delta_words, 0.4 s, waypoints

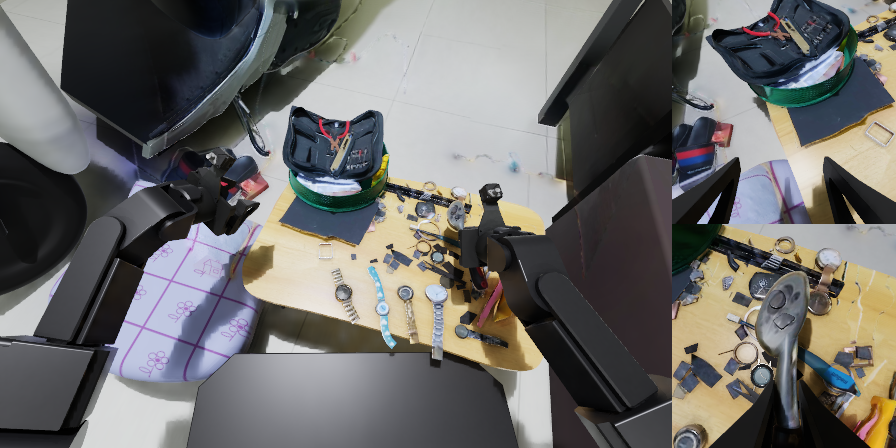R 258 528 273, -3 82 57, 100 -1 7, 18. L -182 469 339, 44 62 65, 74 15 -65, 65. Base. Camera 626, 0 86 51, 100 0 0

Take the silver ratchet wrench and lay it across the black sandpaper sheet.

R left 70 up 4 near 12 tipnear 1 ccw 24 close 18 L right 38 down 5 near 22 tipnear 3 cw 23 tipleft 2 open 1 B500500500
